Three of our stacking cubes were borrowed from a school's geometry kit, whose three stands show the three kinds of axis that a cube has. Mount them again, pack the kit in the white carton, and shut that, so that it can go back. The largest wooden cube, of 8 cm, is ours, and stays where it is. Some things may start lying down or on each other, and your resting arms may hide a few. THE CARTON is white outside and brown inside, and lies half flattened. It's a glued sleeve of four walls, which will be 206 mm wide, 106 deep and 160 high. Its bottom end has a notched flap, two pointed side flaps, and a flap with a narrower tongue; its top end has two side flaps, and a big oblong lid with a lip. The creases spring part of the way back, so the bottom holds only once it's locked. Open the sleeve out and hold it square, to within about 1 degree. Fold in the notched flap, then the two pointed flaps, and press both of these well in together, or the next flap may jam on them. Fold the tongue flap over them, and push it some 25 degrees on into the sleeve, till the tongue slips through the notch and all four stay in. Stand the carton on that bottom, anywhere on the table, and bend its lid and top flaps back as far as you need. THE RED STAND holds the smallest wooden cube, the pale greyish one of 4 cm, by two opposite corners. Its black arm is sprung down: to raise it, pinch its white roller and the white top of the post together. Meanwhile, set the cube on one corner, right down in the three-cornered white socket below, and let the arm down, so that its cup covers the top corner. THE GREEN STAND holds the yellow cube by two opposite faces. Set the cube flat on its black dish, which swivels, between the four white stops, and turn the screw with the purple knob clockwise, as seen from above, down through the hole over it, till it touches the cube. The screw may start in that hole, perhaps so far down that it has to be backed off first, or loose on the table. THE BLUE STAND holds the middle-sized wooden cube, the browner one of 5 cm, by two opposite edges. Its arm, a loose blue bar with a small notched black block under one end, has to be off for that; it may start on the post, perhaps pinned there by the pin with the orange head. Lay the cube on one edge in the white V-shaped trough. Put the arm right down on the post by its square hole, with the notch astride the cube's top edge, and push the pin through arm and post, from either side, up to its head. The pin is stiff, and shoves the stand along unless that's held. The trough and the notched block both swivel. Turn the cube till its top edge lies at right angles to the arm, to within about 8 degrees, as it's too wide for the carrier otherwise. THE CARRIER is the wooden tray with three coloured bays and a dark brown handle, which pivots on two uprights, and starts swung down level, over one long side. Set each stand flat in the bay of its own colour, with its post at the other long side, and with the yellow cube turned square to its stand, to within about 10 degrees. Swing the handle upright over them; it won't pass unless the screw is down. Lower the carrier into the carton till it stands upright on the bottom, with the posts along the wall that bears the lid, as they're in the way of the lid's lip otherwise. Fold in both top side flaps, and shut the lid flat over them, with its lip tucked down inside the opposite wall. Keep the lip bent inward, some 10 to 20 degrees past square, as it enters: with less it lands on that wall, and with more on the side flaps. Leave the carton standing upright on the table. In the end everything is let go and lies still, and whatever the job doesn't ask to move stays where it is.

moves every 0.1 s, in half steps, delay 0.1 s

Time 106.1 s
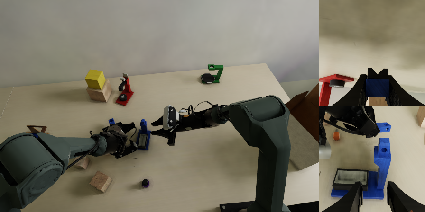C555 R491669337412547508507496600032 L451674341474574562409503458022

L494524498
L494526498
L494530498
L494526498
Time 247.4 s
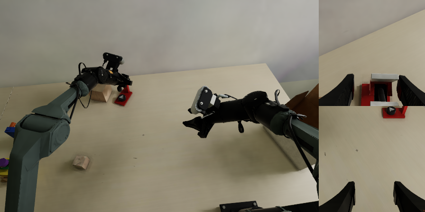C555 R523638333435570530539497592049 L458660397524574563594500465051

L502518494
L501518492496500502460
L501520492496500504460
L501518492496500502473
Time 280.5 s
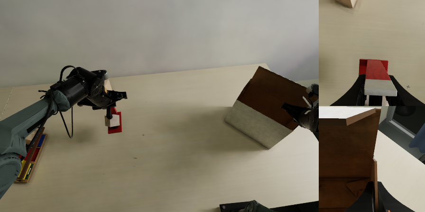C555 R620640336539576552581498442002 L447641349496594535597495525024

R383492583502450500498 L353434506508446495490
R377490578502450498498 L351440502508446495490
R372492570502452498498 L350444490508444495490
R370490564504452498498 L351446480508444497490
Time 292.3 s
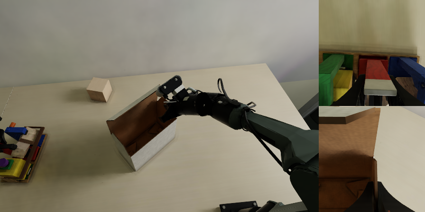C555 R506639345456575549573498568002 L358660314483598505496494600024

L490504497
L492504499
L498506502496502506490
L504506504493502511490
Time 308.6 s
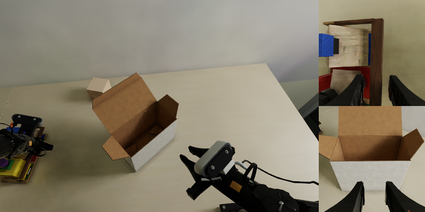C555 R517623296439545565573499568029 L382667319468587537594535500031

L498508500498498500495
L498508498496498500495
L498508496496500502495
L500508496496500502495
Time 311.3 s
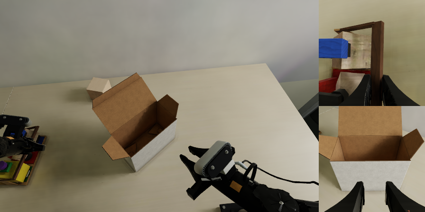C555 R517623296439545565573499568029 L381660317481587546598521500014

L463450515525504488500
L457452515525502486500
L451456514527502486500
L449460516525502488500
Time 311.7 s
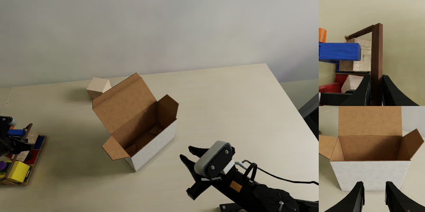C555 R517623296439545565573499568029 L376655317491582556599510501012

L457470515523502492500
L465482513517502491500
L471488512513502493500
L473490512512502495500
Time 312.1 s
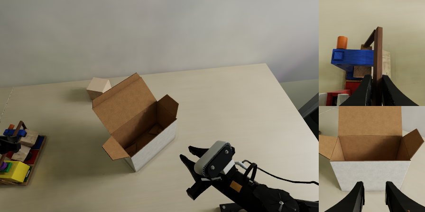C555 R517623296439545565573499568029 L370652318496577563600505501012

L475490510510502495500
L473490510510500495500
L473490510510500495500
L479492510508500497500
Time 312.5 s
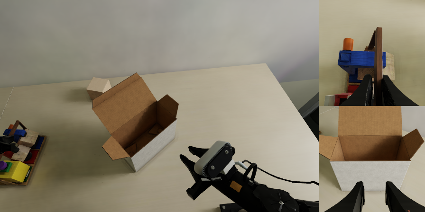C555 R517623296439545565573499568029 L368652318499575566600501501012

L485492511508500501500
L489492511
L489492509
L491494507
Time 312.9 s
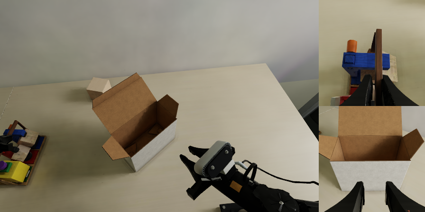C555 R517623296439545565573499568029 L367652318500574568600501500012

L491494507
L493494507
L494494505
L496496504
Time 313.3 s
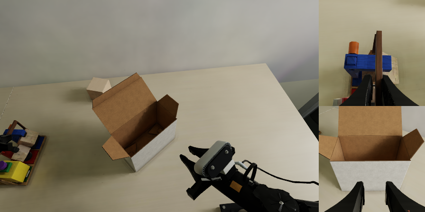C555 R517623296439545565573499568029 L366652319499573568600501501012

hold
hold
hold
L502502496500500500490
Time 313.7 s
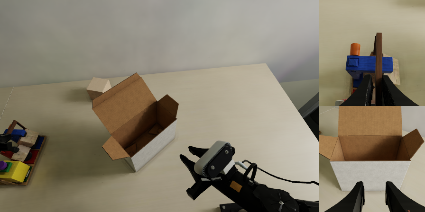C555 R517623296439545565573499568029 L366651319499573569600501501012

L504506494
L500506494498498500495
L500506494498498500495
L500506494498498500495
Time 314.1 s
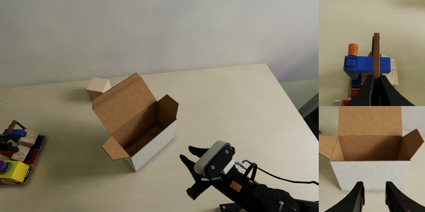C555 R517623296439545565573499568029 L366651319500572569600500500007

L500506494
L501484492
L501462492
L501424492
L498390498
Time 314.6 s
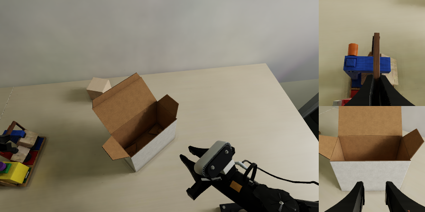C555 R517623296439545565573499568029 L366650318500575567600499501007

L498358504506500504495
L500346506505498506495
L534364507502498506495
L566382507496496504495
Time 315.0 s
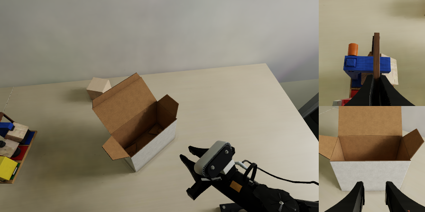C555 R517623296439545565573499568029 L366630318499575567600500501007

L608408507494496503495
L630422503494494503495
L631426493503490506495
L620424486511484509495
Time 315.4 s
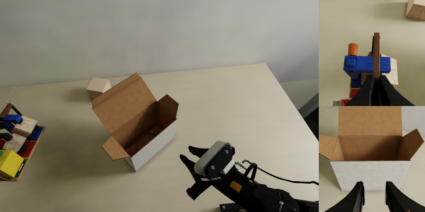C555 R517623296439545565573499568029 L387620318500580561600500501007

L604418478521482508495
L590410477532482507495
L588408477540492503495
L594408478542504499495
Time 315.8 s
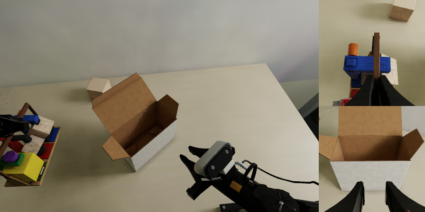C555 R517623296439545565573499568029 L406612312494577564600502507007

L614420479536526497495
L632432479530544496495
L643442464524558496495
L647450448518566497495
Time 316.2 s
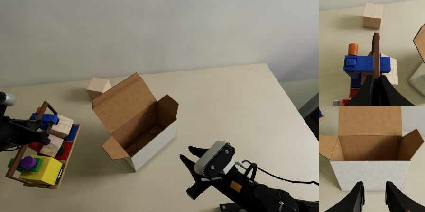C555 R517623296439545565573499568029 L427606306511570570599500485007

L595456464516544497495
L547460484516522495495
L516458503518506495495
L505458510520502498495
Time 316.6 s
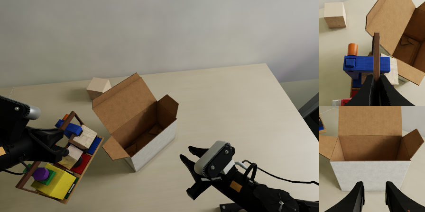C555 R517623296439545565573499568029 L438606300524571566595498467007

L505458510520502498495
L503458510520502498495
L503462512518500497495
L501468510514500497495
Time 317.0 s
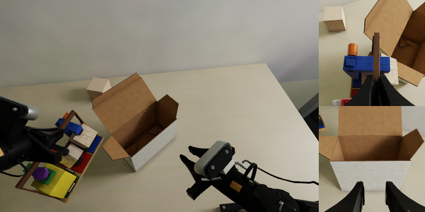C555 R517623296439545565573499568029 L439604300525569568594499466007

L501478508510500497495
L500488504
L500496502
hold
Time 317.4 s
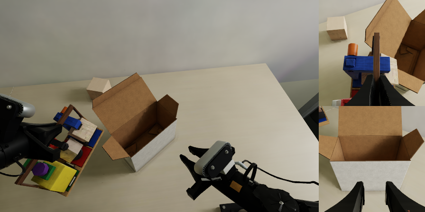C555 R517623296439545565573499568029 L439601302525565572594501466007

L545498466498524500495
L586496433498548500495
L609496399498568500495
L608498380496574500495
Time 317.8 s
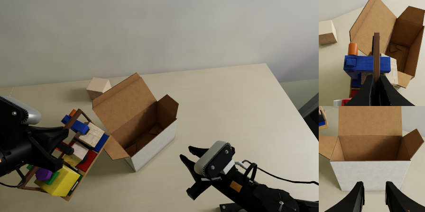C555 R517623296439545565573499568029 L449599294540564566585501447007

L569502413496550502495
L532506454496526502495
L533506517496508504495
L551504558496504506495
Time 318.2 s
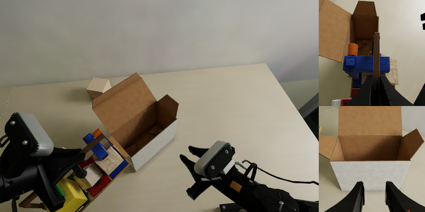C555 R517623296439545565573499568029 L458598284554564555572500430007

L569500584496502504495
L578504597
L582508597496504504495
L581502591498506504495
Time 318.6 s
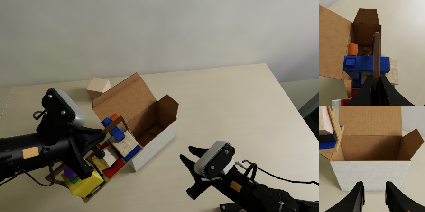C555 R517623296439545565573499568029 L468599298552567553572500430007

L581500589496506504495
L581500589496504504495
L579502587496504504495
L579502587496504502495
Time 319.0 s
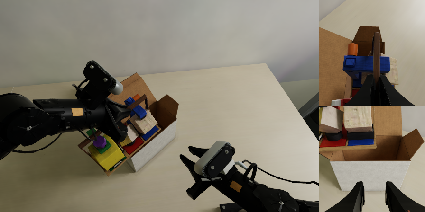C555 R517623296439545565573499568029 L483599316551569551570501429007

L552504554
L524506520
L511516507494502503495
L511524511494502503495
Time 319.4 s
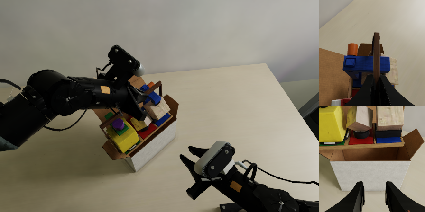C555 R517623296439545565573499568029 L489599325552569551570501428007

L512532519494502505495
L512536523494502505495
L514534525496502504495
L512530527496500502495
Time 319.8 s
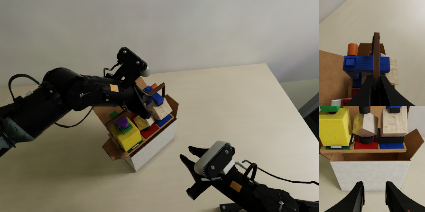C555 R517623296439545565573499568029 L492605328550572548569501427007

L507518519
L501508508
hold
hold
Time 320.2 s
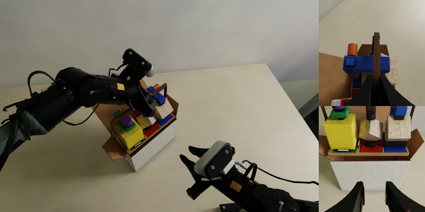C555 R517623296439545565573499568029 L493607331550572548569501428007

hold
hold
hold
hold
L502502500
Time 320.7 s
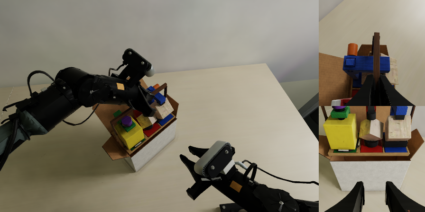C555 R517623296439545565573499568029 L493607331550572548569500428007

L504504502500500502495
L506506504502500504495
L507510507
L503510506
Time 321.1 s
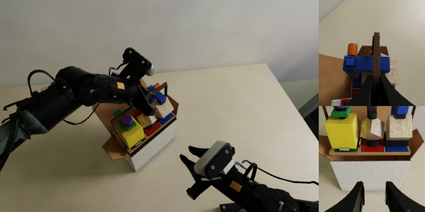C555 R517623296439545565573499568029 L493607332550572548569501428007

L504510504
L504506502
L502504500
L502516500
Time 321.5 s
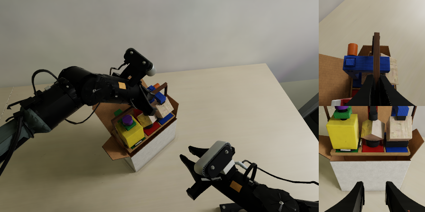C555 R517623296439545565573499568029 L493608332549573548569501428007

L502528500
L502542500
L502552498
L502566496
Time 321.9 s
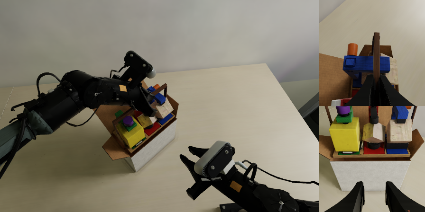C555 R517623296439545565573499568029 L493612333549572549570502429007

L504580494
L504590494
L504592494
L504590494
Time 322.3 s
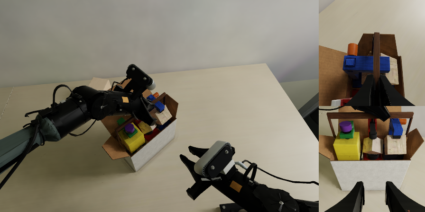C555 R517623296439545565573499568029 L493625333548572549570502428007

L504588494
L504560494
L504554494
L505552492
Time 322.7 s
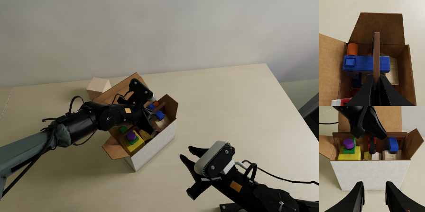C555 R517623296439545565573499568029 L493635332548573549570502428007

L503552492
L501542490
L501538490
L503534490
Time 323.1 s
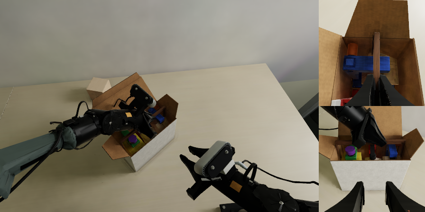C555 R517623296439545565573499568029 L493641333549572549570502428007

L503534490
L501530490
L501530488498502504495
L501530488
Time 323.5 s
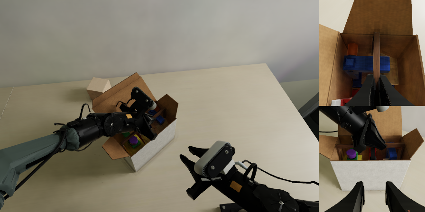C555 R517623296439545565573499568029 L493644333549571550570502428007

L499532488
L499532488
L499530488
L499524488
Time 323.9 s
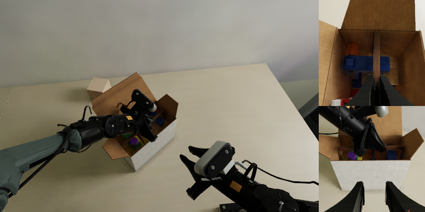C555 R517623296439545565573499568029 L493646333549571550570503428007

L499522488
L499522486496500504495
L497522486496500504495
L497522488496502506495
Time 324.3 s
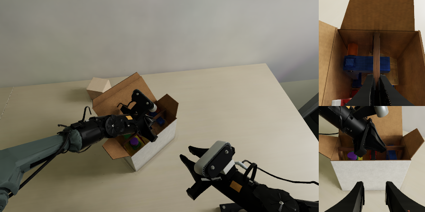C555 R517623296439545565573499568029 L493646333549571551570503428007

L497522486496502506495
L497522488494502503495
L497520488494502503495
L495518490494502503495
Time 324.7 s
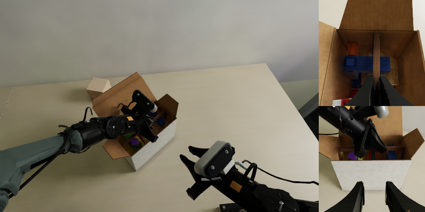C555 R517623296439545565573499568029 L494646333549571551570503428007

L495518490494500503495
L495518490496502504495
L497516492
L497512494
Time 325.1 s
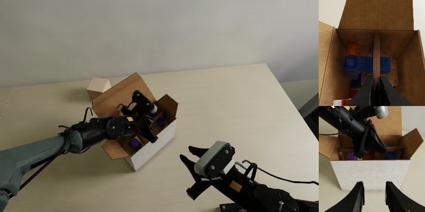C555 R517623296439545565573499568029 L494647332549571551570504428007

L497512494
L497512494
L498510494
L498510494
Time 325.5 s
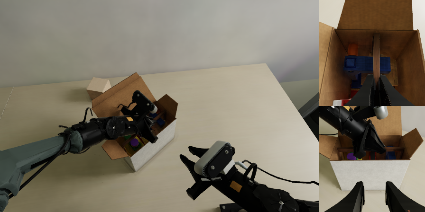C555 R517623296439545565573499568029 L494647332549571551569504428007

L498510494
L498510496
L498508496
L498508496
L498508496
L498508496
R513504533494514477471 L498504498
R527508566488526455471 L500500498500500500495
R529514585478526444486 L500500498500500500521
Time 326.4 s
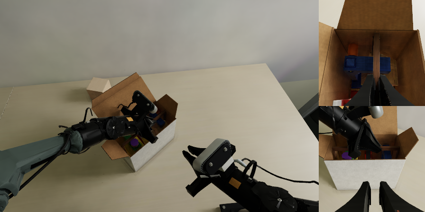C555 R519624301449552568577493563000 L494647332549571551569504428007

R529520585471520443500 L500500500500500500521
R525524584462510455500 L500498502500500500514
R519524582459502465500 L500494504
R511518589459492481500 L490458495
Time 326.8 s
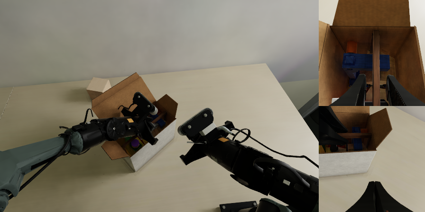C555 R524628316475576560580481557000 L494647331549572550569503427025

R506514595460486493500 L481420484
R507504611469480508500 L470392477
R510496625478476518500 L467372481506498495500
R503494585489482517500 L448390470509496493500
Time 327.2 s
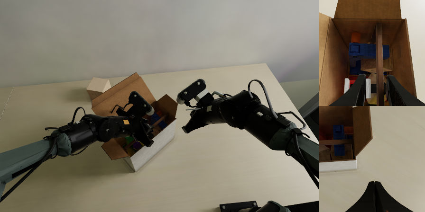C555 R527630333474586544577490564000 L490641326547576545568502426025

R495492540497488512500 L427416456507496491500
R490494505498494506500 L410442443507496493500
R490494499498496504500 L403458434504498494500
R490494499 L406466428506498495475
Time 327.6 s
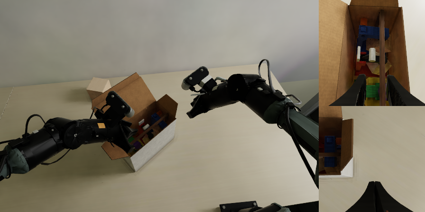C555 R528630340468586540573496568000 L476632316547576545569500428025

R492494501 L408470426508500495475
R494496502 L410474424510500495489
L410478422510500495500
L444476453510500495500
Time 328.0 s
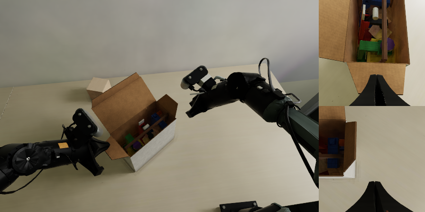C555 R527630340466586539573497569000 L458632301546577544570499428000

L477474484510500495500
L499468508512500495500
L503468514512498495500
L505468514512498495500
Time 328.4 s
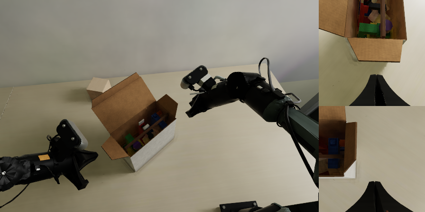C555 R527630340466586539572498569000 L453633295547577543569499428000

L505468514510498495500
L503472514510498495500
L503478514508498497500
L501486510506500498500
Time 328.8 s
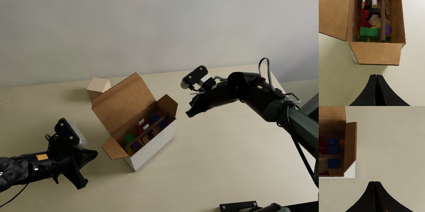C555 R527630340466586539572498569000 L453630296548575546569500428000

L499490508
L500496504
hold
hold
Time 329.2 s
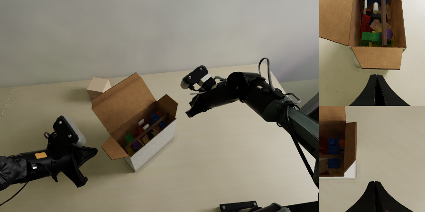C555 R527630340466586539573498569000 L453629297548574547569501428000

hold
L497528494
R500500498 L493556487
R479510516 L491576481498498500500
R457520535 L490578479
R455520538498500500500 L491560485
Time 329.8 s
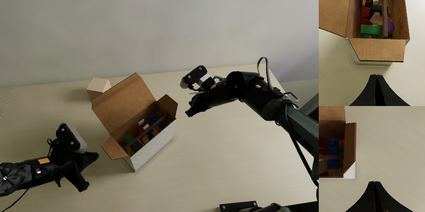C555 R524631342466586537572499569000 L452638295549573548570501428000

R450520546 L495538492
R446522552500500498500 L498522494
R452518544 L498516494
R472510528 L499516492
